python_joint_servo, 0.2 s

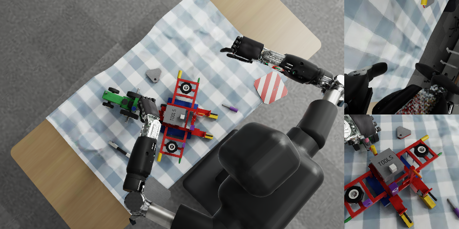R joints -14 -65 -2 -106 40 0 0, 393 -286 141, 65 33 -68, 53 44 72, 42, tips 16 18 146, -1 83 140, -2 40 81, -17 39 79, -33 39 78. L joints -95 44 -82 -78 -48 14 -28, 472 106 85, 38 17 -91, 42 -91 0, 14, tips 4 33 145, 19 73 135, 14 40 79, 28 40 75, 44 41 72. Camera 292 112 1104, 7 -7 -99, -70 -72 0
right.servo_j([-0.251, -1.127, -0.029, -1.846, 0.698, -0.005, -0.005])
right.gripper.move(0.042)
right.move_thumb(0.016, 0.018, 0.146)
right.move_index(-0.001, 0.083, 0.140)
right.move_middle(-0.002, 0.040, 0.081)
right.move_ring(-0.017, 0.039, 0.079)
right.move_little(-0.033, 0.039, 0.078)
left.servo_j([-1.650, 0.761, -1.432, -1.353, -0.830, 0.248, -0.495])
left.gripper.move(0.014)
left.move_thumb(0.004, 0.033, 0.145)
left.move_index(0.019, 0.073, 0.135)
left.move_middle(0.014, 0.040, 0.079)
left.move_ring(0.028, 0.040, 0.075)
left.move_little(0.044, 0.041, 0.072)

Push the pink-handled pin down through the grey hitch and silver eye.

right.gripper.move(0.048)
left.servo_j([-1.668, 0.776, -1.425, -1.372, -0.816, 0.233, -0.515])
left.gripper.move(0.000)
